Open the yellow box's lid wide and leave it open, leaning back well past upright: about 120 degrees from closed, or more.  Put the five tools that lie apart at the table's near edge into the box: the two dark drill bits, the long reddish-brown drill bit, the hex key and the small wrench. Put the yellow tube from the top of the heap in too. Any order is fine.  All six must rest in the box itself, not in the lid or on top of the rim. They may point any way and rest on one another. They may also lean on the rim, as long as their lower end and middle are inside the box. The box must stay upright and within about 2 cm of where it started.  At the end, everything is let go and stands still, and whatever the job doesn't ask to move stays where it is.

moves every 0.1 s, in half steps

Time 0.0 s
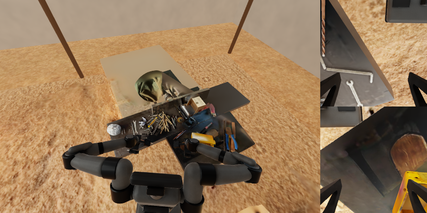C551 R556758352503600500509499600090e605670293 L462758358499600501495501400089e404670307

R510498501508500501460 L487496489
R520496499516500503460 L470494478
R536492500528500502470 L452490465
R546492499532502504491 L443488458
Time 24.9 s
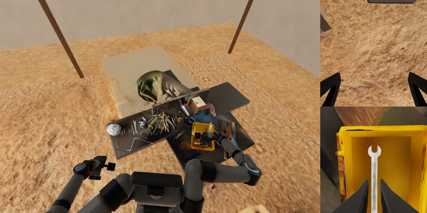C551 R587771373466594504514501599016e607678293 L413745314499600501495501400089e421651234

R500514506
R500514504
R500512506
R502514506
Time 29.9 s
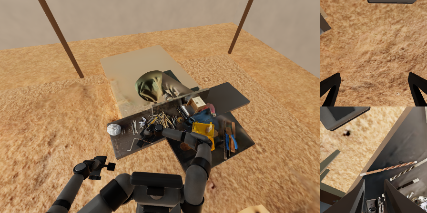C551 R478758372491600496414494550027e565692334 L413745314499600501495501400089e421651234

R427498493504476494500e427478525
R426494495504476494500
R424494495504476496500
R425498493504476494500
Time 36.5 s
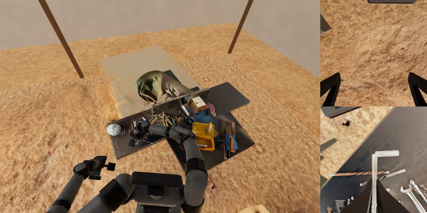C551 R464761377500600499407501538006e543685339 L413745314499600501495501400089e421651234

R562498534502522500496
R562498534502522502496
R562498534502522502496
R564498536502524502496
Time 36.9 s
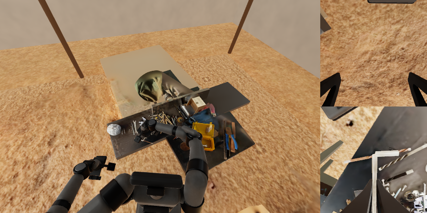C551 R478761384501600499416501554006e553683338 L413745314499600501495501400089e421651234

R564498534502522502496
R564498532502522502496
R564498532502522500496
R564496530502522500496
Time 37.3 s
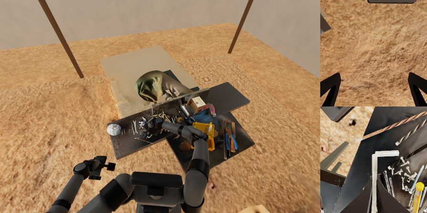C551 R492761390501600499425502566006e560682336 L413745314499600501495501400089e421651234

R564496526502522502496
R568496524502522502496
R569498520502522500496
R569498518502522500496
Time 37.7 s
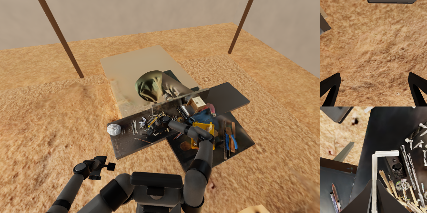C551 R505761393501600498437502577006e567680334 L413745314499600501495501400089e421651234

R567498514502522502496
R571496511504522502496
R573496509504522500496
R572498505502522500496
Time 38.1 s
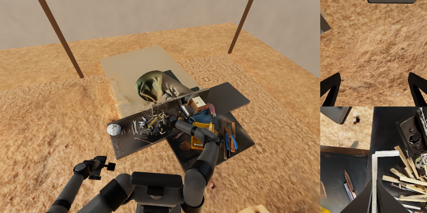C551 R519761394500600499449501586006e575678330 L413745314499600501495501400089e421651234

R572500501502522500496
R572498495502520500496
R572498493502520500496
R572498491502520500496
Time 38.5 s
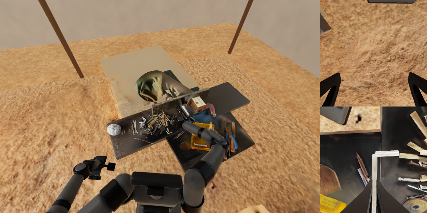C551 R533760393500600499463501593006e582676325 L413745314499600501495501400089e421651234

R571500487502520500496
R573502483502520500496
R573502481502518498496
R573502481502518498496
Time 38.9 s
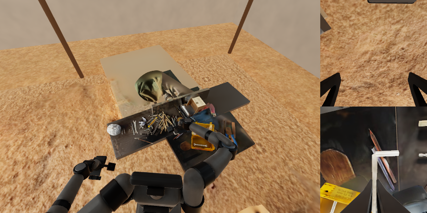C551 R547760390500600499476501597006e589673318 L413745314499600501495501400089e421651234

R571500481502518500496
R571500481502520500496
R573502481500520498496
R571502479500518498496
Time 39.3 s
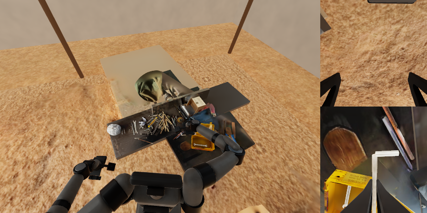C551 R561759386500600499489501599006e594670312 L413745314499600501495501400089e421651234

R569502481502518500496
R571504479502520500496
R573502479502520498496
R571502479500518498496
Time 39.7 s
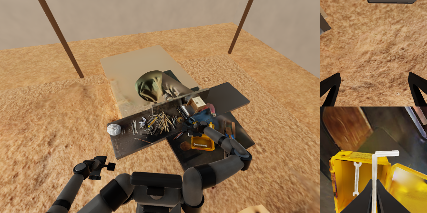C551 R575758383500600500503500600006e598667306 L413745314499600501495501400089e421651234

R569504479500518500496
R561522484502516500496
R555540486502514500496
R529534488500508500496
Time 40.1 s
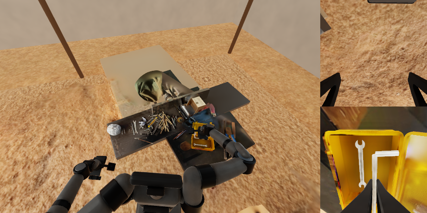C551 R586763379500600499514501599006e600668302 L413745314499600501495501400089e421651234

R508532495
R502536502
R500536504
R498534500
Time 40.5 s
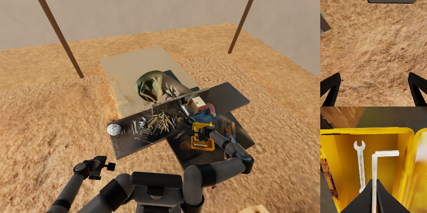C551 R587768378500600499515501599006e600670303 L413745314499600501495501400089e421651234

R498522502
R500516504
R500516506
R500518506
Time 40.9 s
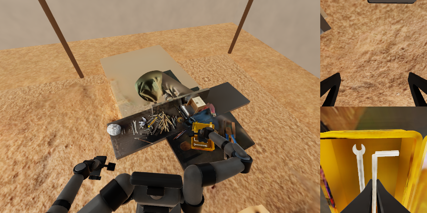C551 R587772378500600499515501599006e600672304 L413745314499600501495501400089e421651234

R500516504
R500512506
R500512506
R500512506
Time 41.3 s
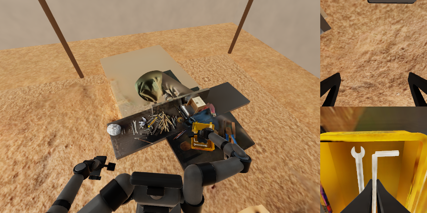C551 R587774378500600499515501599006e599674305 L413745314499600501495501400089e421651234

R500508506502498500514
R500504506502498500513
R500502506502498498511
R500502506
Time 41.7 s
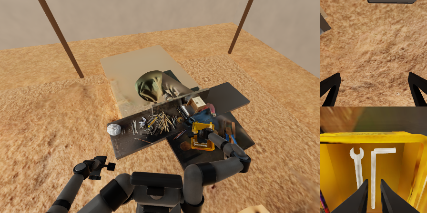C551 R586775378500600499515501599017e599674305 L413745314499600501495501400089e421651234

R500502504
hold
hold
hold
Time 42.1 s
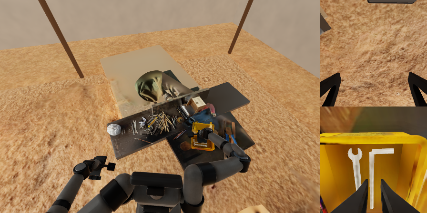C551 R587775379500600500514500599017e599674305 L413745314499600501495501400089e421651234

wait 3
R500482500
R500466500
R498444498
R500430498
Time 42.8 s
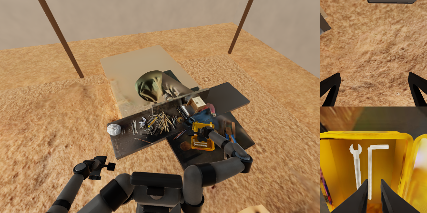C551 R586770380500600501513499599017e599672304 L413745314499600501495501400089e421651234

R482438499
R464450500
R440474500498498502507
R426492503498496502507
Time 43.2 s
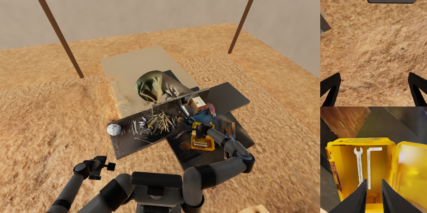C551 R580759381501600502514498599022e598667304 L413745314499600501495501400089e421651234

R422502505
R422502505
R422500507
R422500507498496502500
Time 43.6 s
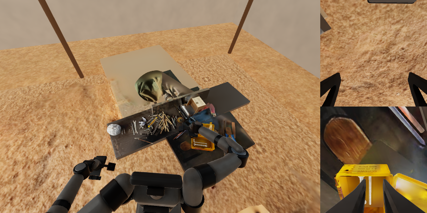C551 R567759383501600501514499599023e595669309 L413745314499600501495501400089e421651234

R422500507
R424498507
R422498509498496502500
R420498509
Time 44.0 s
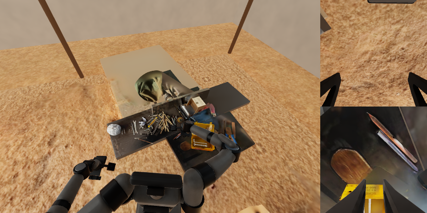C551 R551760385500600500511500599023e590672317 L413745314499600501495501400089e421651234

R422498509
R427498511500498502500
R427496511
R424498509498496502500
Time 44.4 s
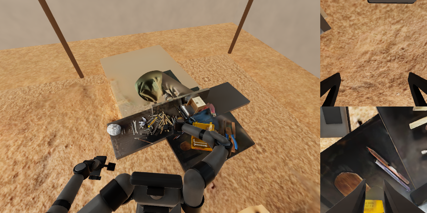C551 R537759387500600501509499600023e583674324 L413745314499600501495501400089e421651234

R426498509
R424498509
R424496509498498500500
R424496509
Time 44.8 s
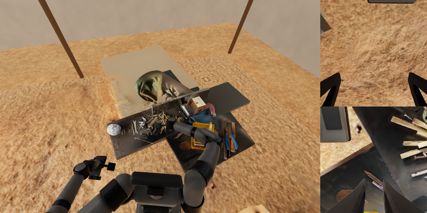C551 R523759390501600501508499600023e574677330 L413745314499600501495501400089e421651234

R424498507498496502500e454522527
R424498507e452522525
R426502505
R426502503496498500500
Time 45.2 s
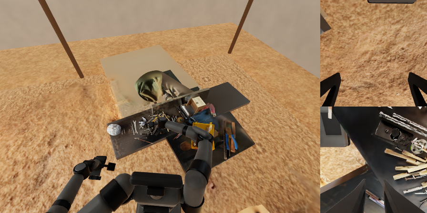C551 R510758393500600502507498600023e565680335 L413745314499600501495501400089e421651234

R424498505
R424496505498496502500
R424498507
R424500505
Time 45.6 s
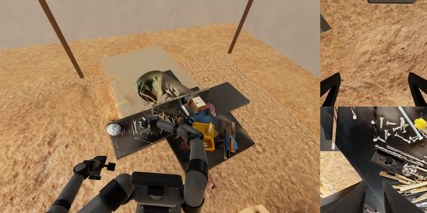C551 R495758396500600502505498600023e551682339 L413745314499600501495501400089e421651234

R424500503496498500500
R426498503
R450498499
R458502497498496502500
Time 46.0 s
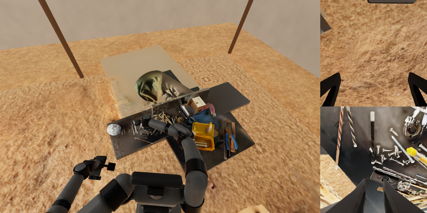C551 R483758397501600502505498600023e539682340 L413745314499600501495501400089e421651234

R464506500
R466508500
R466504496
R476504496
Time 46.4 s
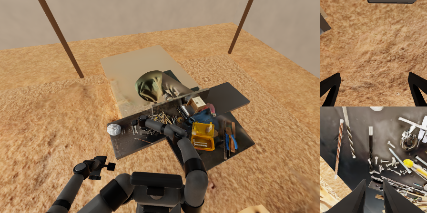C551 R478759398501600502504498600023e534683339 L413745314499600501495501400089e421651234

R486508495
R494512494
R496514494
R496512498
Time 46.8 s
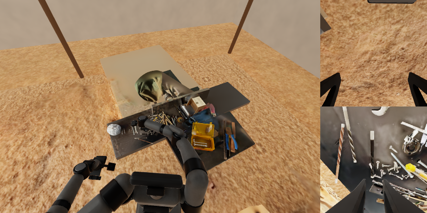C551 R477761398501600501504499600023e532684339 L413745314499600501495501400089e421651234

R494512496
R494512496
R494512498
R498506500
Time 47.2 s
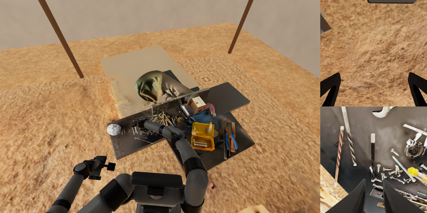C551 R476763398501600500504500600023e531686339 L413745314499600501495501400089e421651234

hold
hold
hold
R490514499
R484526499
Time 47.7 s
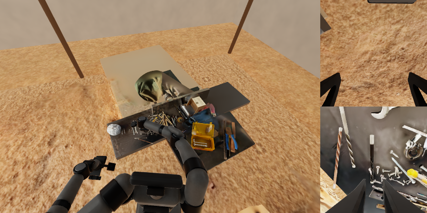C551 R476764398501600501504499600023e530686339 L413745314499600501495501400089e421651234

R480540495
R476544494
R482544493
R486540493
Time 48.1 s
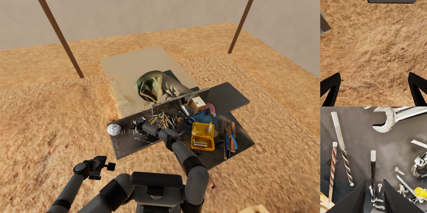C551 R473773398501600501504499600023e524691338 L413745314499600501495501400089e421651234

R494530496
R496524496
R496516498
R496514498
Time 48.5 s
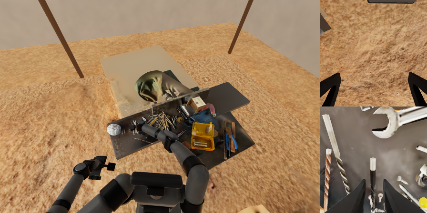C551 R472777398501600501504499600025e522693337 L413745314499600501495501400089e421651234

R498512496498500502476
R500512496498500502476
R504506496500500500489
R508506495
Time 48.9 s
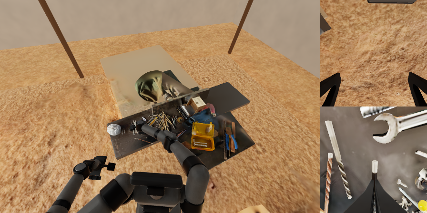C551 R471777398499600501504499600002e522693337 L413745314499600501495501400089e421651234

R508506497
R508506497
R504504496
R504492496
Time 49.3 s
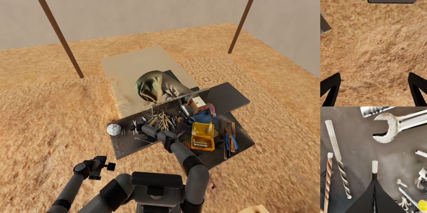C551 R471777398499600501503499600000e522693337 L413745314499600501495501400089e421651234

R506480496
R506454498
R502428502
R500424502
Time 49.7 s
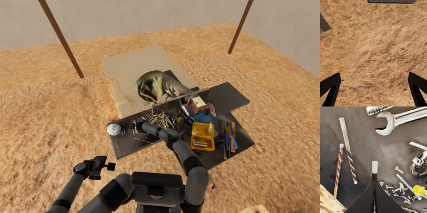C551 R471768397499600501504499600000e526689338 L413745314499600501495501400089e421651234

R502430502
R506462500
R506488500
R502500496
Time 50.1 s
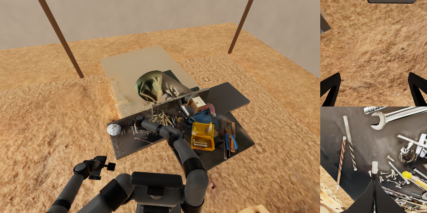C551 R472760398500600502504498600000e527684339 L413745314499600501495501400089e421651234

R502502494
R500502496
R500502496
R500500496
hold
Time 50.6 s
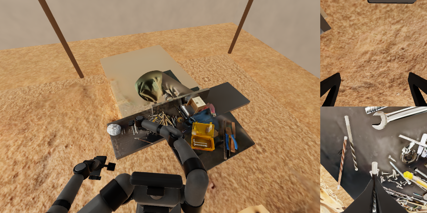C551 R472760398500600502504498600003e528684339 L413745314499600501495501400089e421651234

hold
hold
hold
R518500501
R536500502
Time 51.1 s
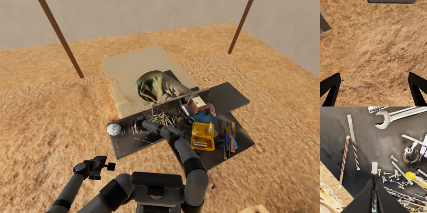C551 R473761397499600500503500600005e530684339 L413745314499600501495501400089e421651234

R561500508
R573500513502504500496
R577496513
R577496511
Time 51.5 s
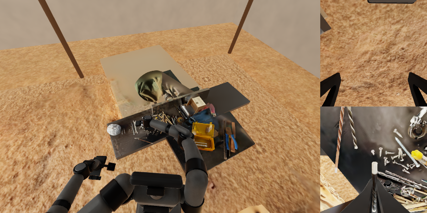C551 R486761397499600499505501600005e542684340 L413745314499600501495501400089e421651234

R575496509502504498496
R575498509
R574498505
R572496503
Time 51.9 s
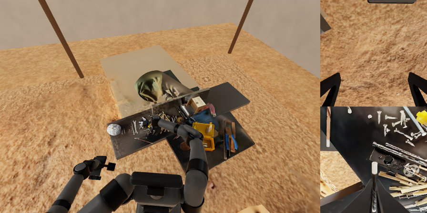C551 R501761397500600498507502600005e554683338 L413745314499600501495501400089e421651234

R574496501504502500496
R574496501
R574498497504502500496
R574496495
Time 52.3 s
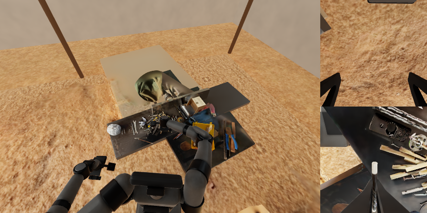C551 R515761395499600499508501600005e566681334 L413745314499600501495501400089e421651234

R572496493502502500496
R572496493
R571496489504502500496
R569496487
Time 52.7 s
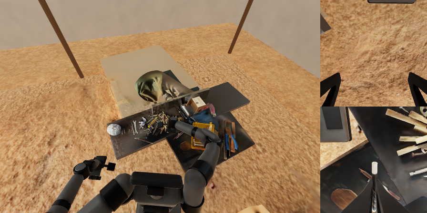C551 R529761392499600499509501600005e577678329 L413745314499600501495501400089e421651234

R569496485502502500496
R571496485
R569496483504502500496
R569496481
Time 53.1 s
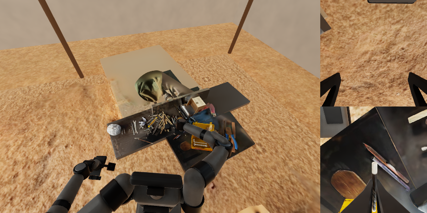C551 R543761388499600499510501599005e586675322 L413745314499600501495501400089e421651234

R569496479502502498496
R569496481
R567494484504502500496
R567494482
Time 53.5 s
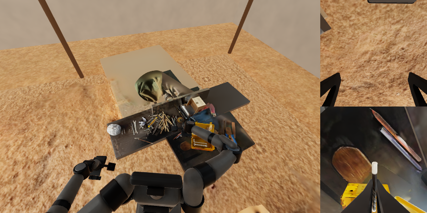C551 R556760383500600499511501599005e592671314 L413745314499600501495501400089e421651234

R569496479502504500497
R569496479
R567496482
R567496482
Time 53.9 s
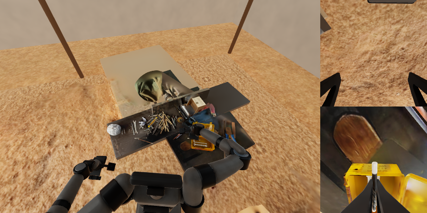C551 R568760378500600498513502599005e597668307 L413745314499600501495501400089e421651234

R567496482
R567496482504502500496
R561512482
R553528486
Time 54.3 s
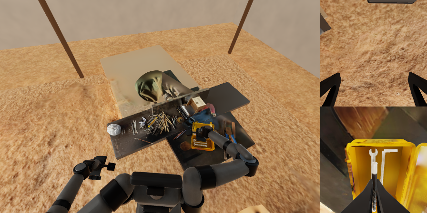C551 R580760374499600500514500599005e600665299 L413745314499600501495501400089e421651234

R532526492
R512532495
R502532506
R500534506
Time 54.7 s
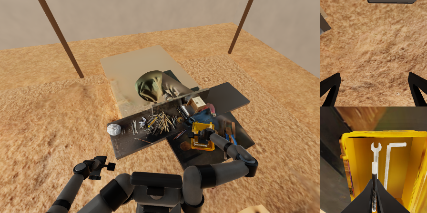C551 R585766372500600499515501599005e601667299 L413745314499600501495501400089e421651234

R498530506
R499518508
R501514508
R499512510
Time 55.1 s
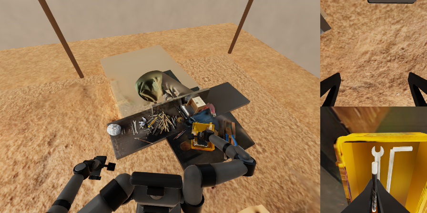C551 R585771372500600499515501599005e601670301 L413745314499600501495501400089e421651234

R497512510
R497510508
R499510508
R501510510e504516502
